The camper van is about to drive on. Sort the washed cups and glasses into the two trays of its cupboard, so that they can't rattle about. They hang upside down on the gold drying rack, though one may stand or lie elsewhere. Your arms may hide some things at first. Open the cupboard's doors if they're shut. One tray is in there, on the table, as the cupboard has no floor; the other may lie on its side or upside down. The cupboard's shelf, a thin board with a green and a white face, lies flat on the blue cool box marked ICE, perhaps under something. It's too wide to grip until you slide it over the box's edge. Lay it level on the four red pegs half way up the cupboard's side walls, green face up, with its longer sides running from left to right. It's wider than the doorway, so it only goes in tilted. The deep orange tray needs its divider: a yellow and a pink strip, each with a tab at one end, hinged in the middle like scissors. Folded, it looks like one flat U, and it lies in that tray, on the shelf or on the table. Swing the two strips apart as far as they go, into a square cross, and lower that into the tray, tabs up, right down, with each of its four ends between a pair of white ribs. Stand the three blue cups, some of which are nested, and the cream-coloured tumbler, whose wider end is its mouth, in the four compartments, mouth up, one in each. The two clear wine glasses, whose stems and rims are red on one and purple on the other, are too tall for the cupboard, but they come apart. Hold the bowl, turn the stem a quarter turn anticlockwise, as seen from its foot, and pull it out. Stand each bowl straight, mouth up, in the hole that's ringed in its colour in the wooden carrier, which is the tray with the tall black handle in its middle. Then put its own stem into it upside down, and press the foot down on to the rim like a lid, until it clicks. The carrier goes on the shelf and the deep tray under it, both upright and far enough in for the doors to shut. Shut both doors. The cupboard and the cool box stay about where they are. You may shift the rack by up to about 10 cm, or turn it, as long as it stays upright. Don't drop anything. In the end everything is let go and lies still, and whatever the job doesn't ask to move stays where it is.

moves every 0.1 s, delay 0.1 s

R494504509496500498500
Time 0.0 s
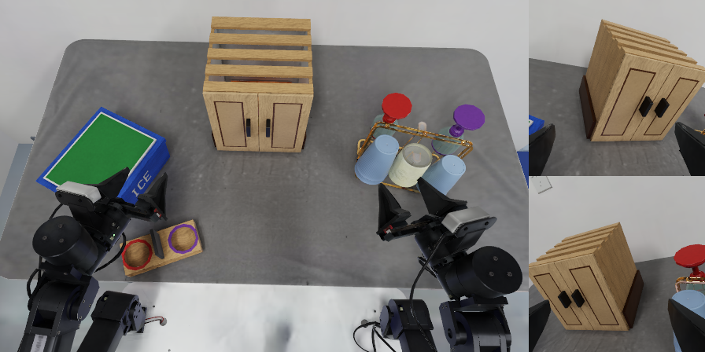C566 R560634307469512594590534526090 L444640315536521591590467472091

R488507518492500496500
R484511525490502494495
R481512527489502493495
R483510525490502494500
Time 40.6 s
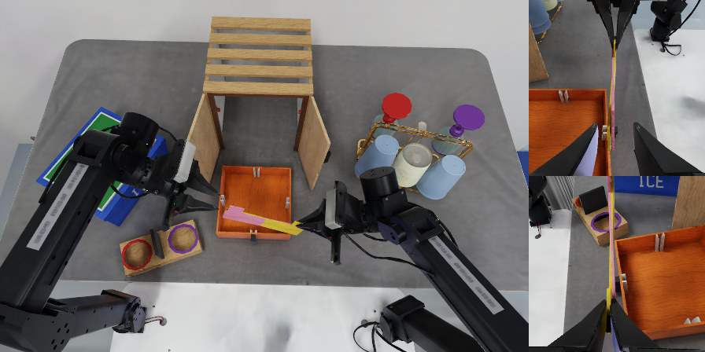C566 R517669297417555505514513598003 L477651303579559484490488401027

hold
hold
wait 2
L505503500
L510506500
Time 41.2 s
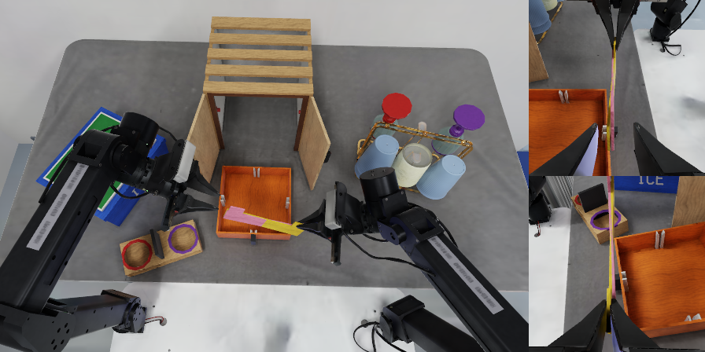C566 R518670297417556505515513598003 L477652303580559484490487401027

L515510500501500501500
L518512500
L517513501
L515513502
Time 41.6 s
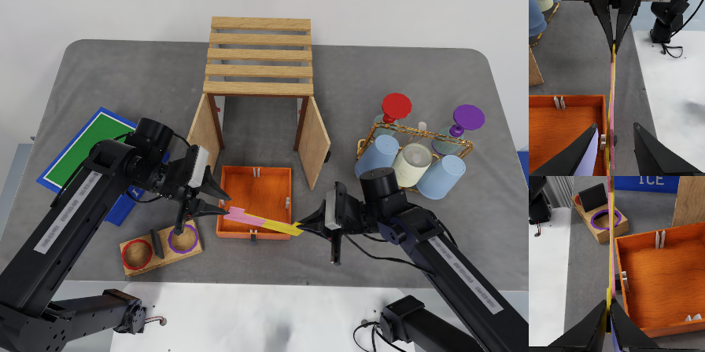C566 R518670296417556505515513598003 L483656302580558484489487401027

L512511502
L510508501
L505504502502500501473
L502502502502500501473
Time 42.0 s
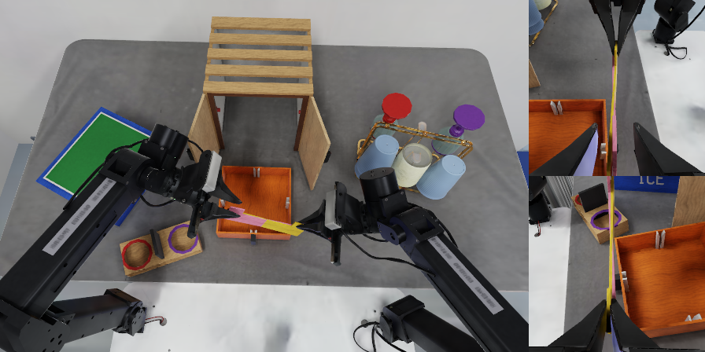C566 R518670296417556505515513598003 L487658302580558484489488401013

L500502502501500502487
L500502501
L500502501
L500502501
L500502501
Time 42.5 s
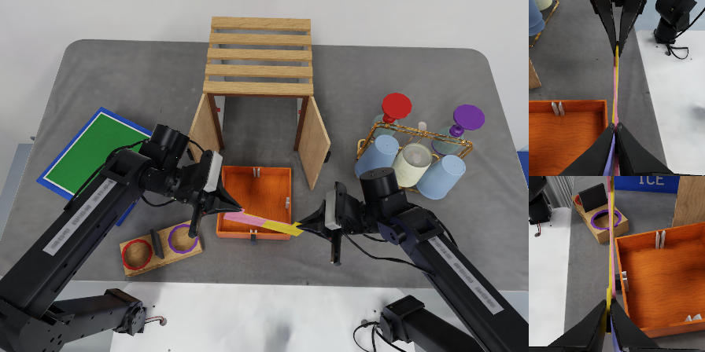C566 R518670296417556505515513598003 L487658302579559484489488401003

L500502501
L500502501
L499502501
R499499498498504500498 L499501500501498500498
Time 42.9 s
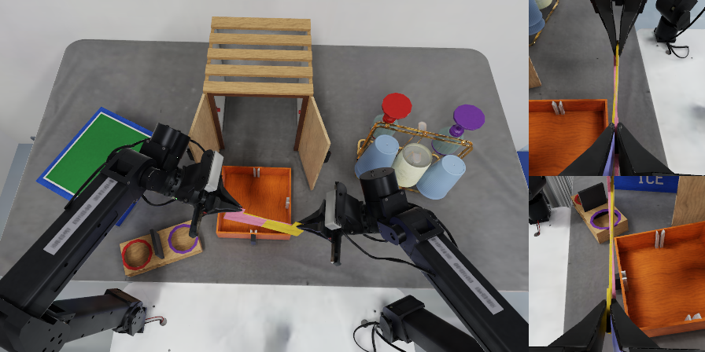C566 R518670296417556505515513598003 L487659302579559484489488401003

R499498496497507500498
R498497494496512500498 L499501499501497501498
R497497492495515500498 L499501499502496501498
R496497492494517499498 L499500499502495501498
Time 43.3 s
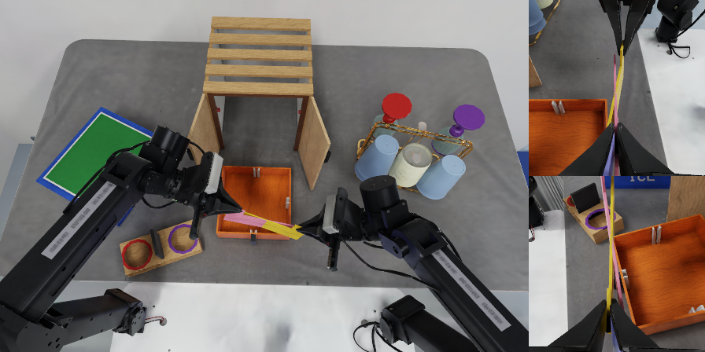C566 R517670294419557512525516595003 L487659301579559486491489401003

R496496493493518499498 L500500499502494500498
R495496493493519500498 L500500499502494500498
R494496493493520500498 L500499500502494500498
R494495494494520500498 L500499500502494500498
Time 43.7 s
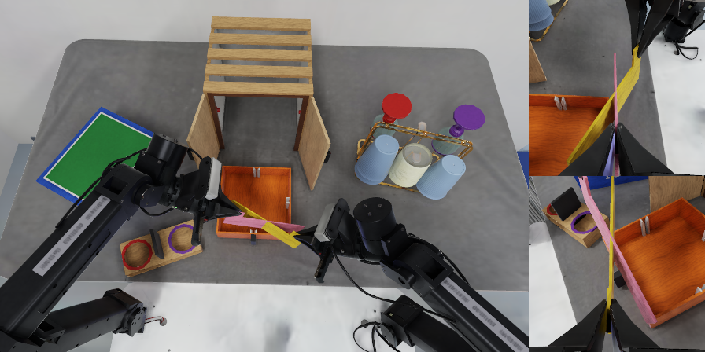C566 R515669290426561527549522584003 L487659300579561492498490400003

R494494494494520500498 L500499500502494500498
R493494495494520500498 L500499500502495500498
R493494495494520501498 L500499500503495500498
R493494495494520501498 L501499499503494500498
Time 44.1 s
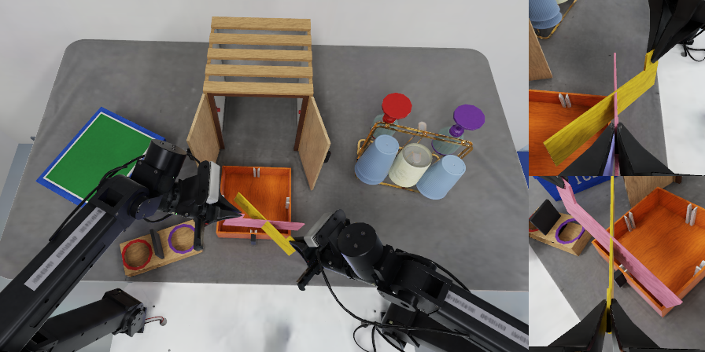C566 R513668287434564538566526570003 L487659299579562498503492400003

R492493496494520500498 L501499499502494499498
R492493497494520500498 L501498500502495499498
R492494497494520501498 L500499500502495500498
R491494497495519501499 L500499499503495500498
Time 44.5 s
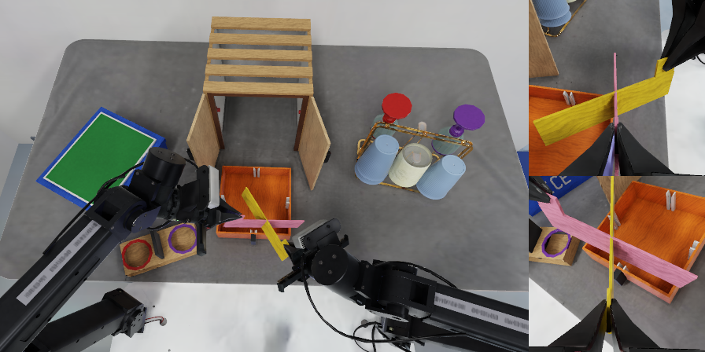C566 R510667285446569548581529550003 L487659299578562504510494401003

R491493498495520500498 L501499499503495499498
R491493499495519500498 L501498499503495499498
R492494498495518500498 L501498499502496499498
R494495499496515501498 L501499499502496499498
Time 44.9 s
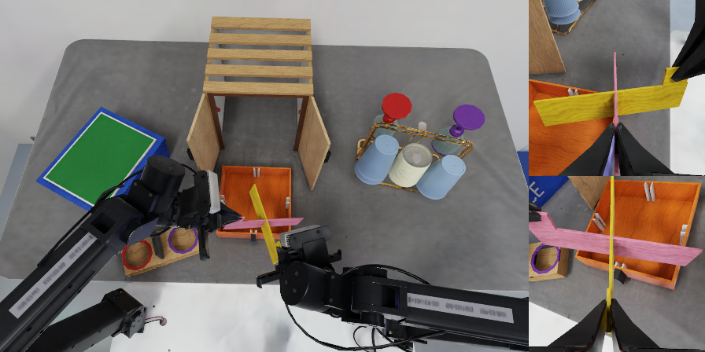C566 R505666283461575554592530525003 L487659298577563510517496401003

R495496500497512501498 L501499500502497499498
R497496502499508501498 L501498501502498499524
R499496502501504501498 L501497501502499499524
R501497503 L501497500501500498516
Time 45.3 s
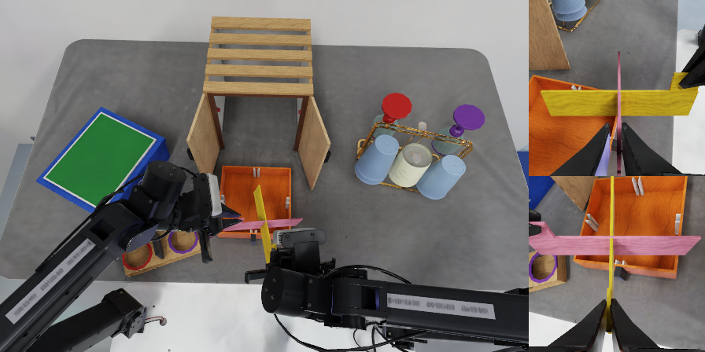C566 R504665283466576554594531516003 L487660298576564514520498402017

R502498504 L501496499
R503498504 L501497499
R503498504 L501498499
R502499504
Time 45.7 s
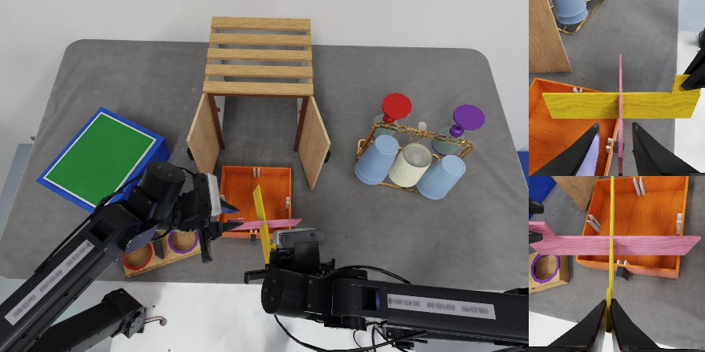C566 R504665283465576555594531515003 L487659298577562514519498402025

R502499502 L495495498
L490491497
L484484497
L480479497
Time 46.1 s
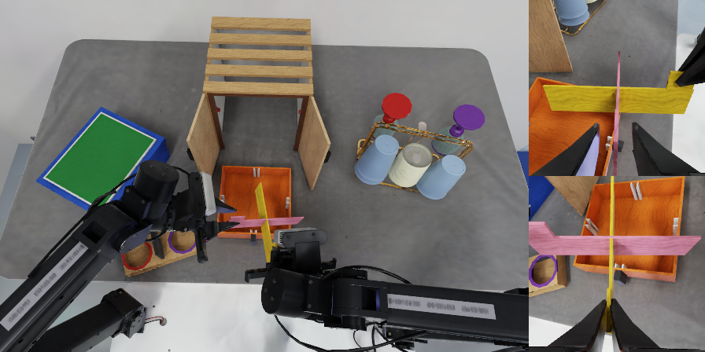C566 R504665283466575556594531515003 L484656298577562515521497402025

R496505507500502498498 L480473497501500501500
R492511513501504494498 L482470497501499501500
R492510512501503495498 L487477498
R490512517501504494498 L490477495501499501500
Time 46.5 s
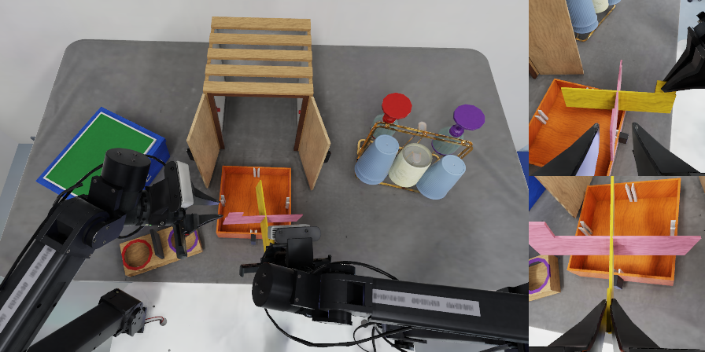C566 R502668287473577558596525511003 L477644298577561518523500403025

R486516524502506491498 L490472493501498501500
R487518523502505490499 L490472493
R488518523502505490498 L490477486500498501500
R487519526502505490498 L492479478499498501500
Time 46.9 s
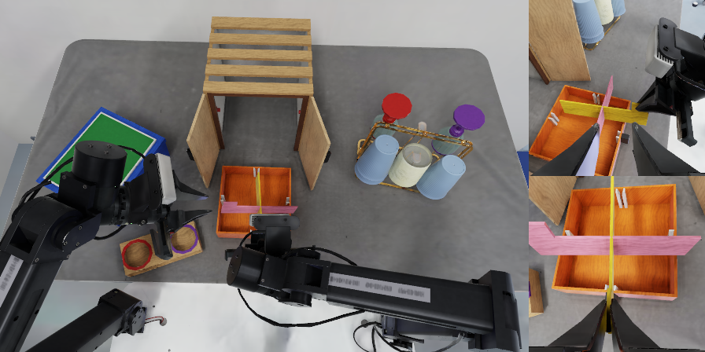C566 R497674295486578560599514504003 L474633296577560521525502403025

R489519524502505490498 L493480477500498501500
R492516519502504492498 L494484473
R494513516502503493498 L494488468498499502500
R495512515502503493498 L494489468497500502500
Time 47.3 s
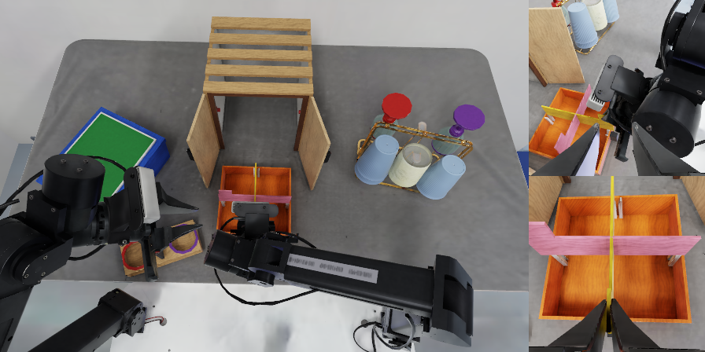C566 R493680303497578562600505499003 L473626287577560522525503403025

R498508509501502495498 L494492471497501502500
R501504504 L495495474497501502500
R502501501 L495496478497501502500
R502502501 L495497483
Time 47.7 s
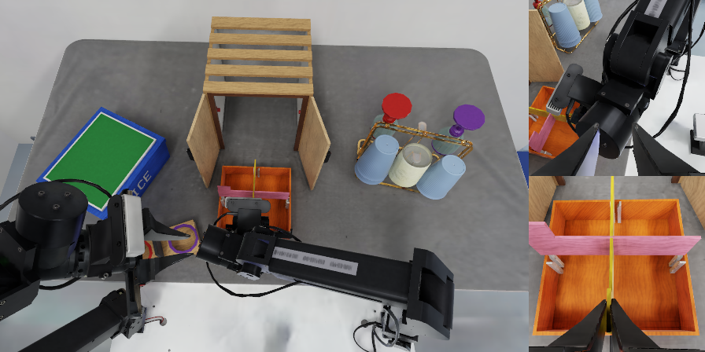C566 R492682306501578563600501497003 L471621274577561518522501402025

R502502501 L496498489
R502502501 L496499492499499501500
R502502500 L496499492499500501500
L496499492
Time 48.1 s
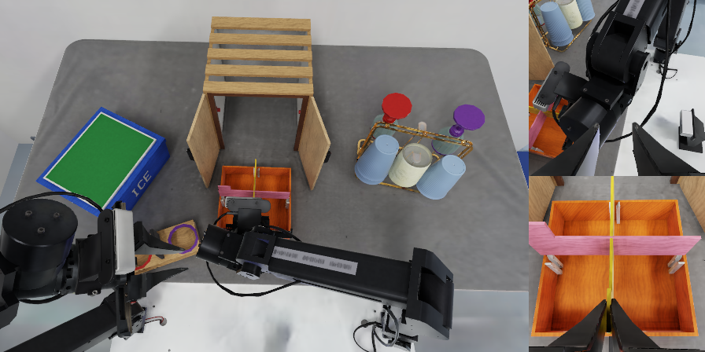C566 R492682306502578563600500496003 L470620270577561516521499402025

L496499493499500501500
L496499494
L497499494499501500500
L497499495
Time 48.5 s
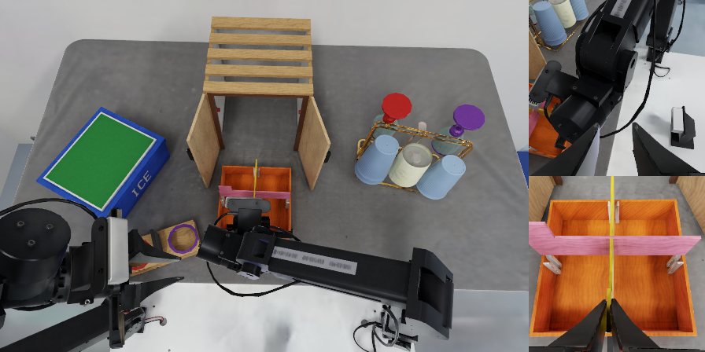C566 R493682306502578563600500496003 L469620267578561514520498402025

L498500496
L498500498
L498501501
L498501501
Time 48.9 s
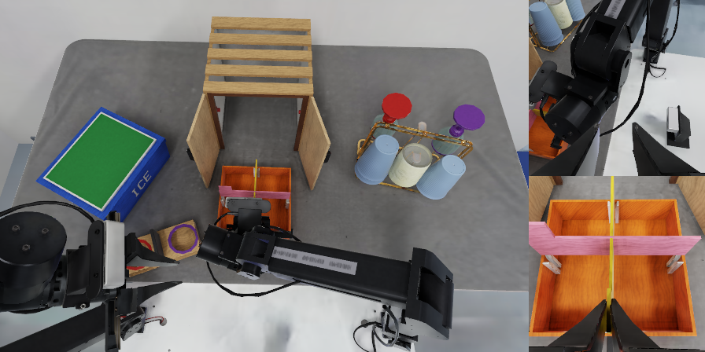C566 R493683306502578563600500496003 L469619266578561513519497402025

L498501501
hold
hold
hold
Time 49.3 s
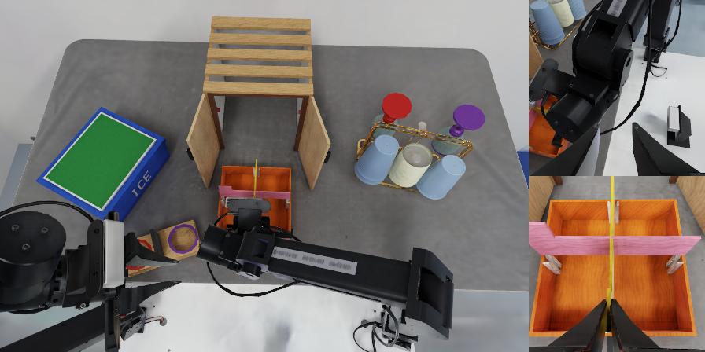C566 R493683306502578563600500496003 L468619266578561514519497402025

hold
R499499501498500498498
R499498501496499496498
R499498500494499495498
R499499498492500495498
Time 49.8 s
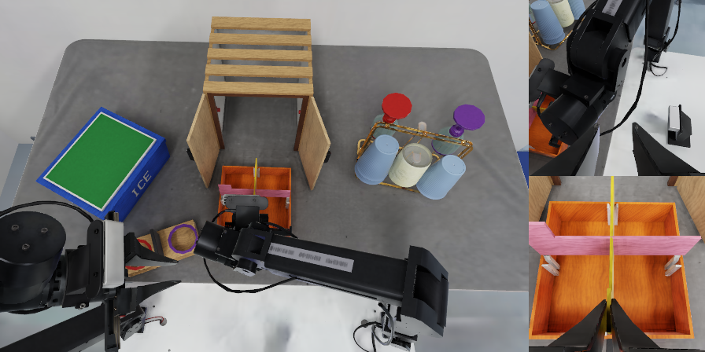C566 R492681307505579561600496497003 L468619266578561514519498402025

R499502498494500497499
R501505497497500498499
R500506497
R499506497
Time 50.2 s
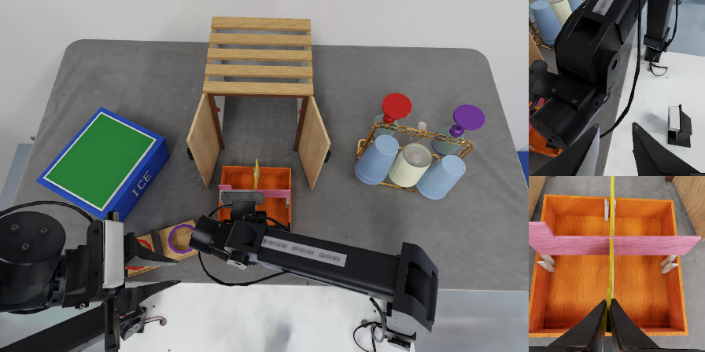C566 R493682307509581558600492497003 L468619266578561514519498402025

R498506498
R497506498
R497505498
R497505498
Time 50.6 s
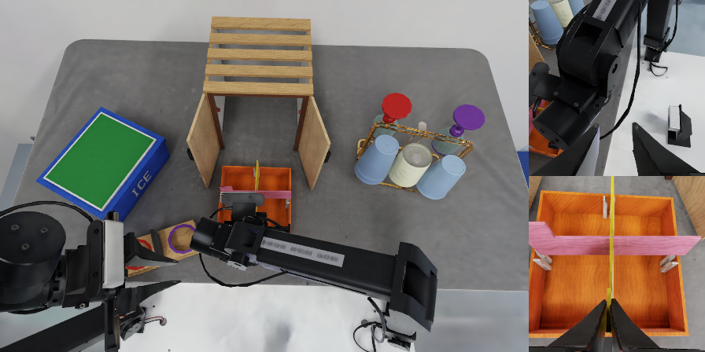C566 R493683307509581558600491497003 L468619266578561514519498402025

R497505498
R497504498
R497504498497500502498
R497504498497500502498
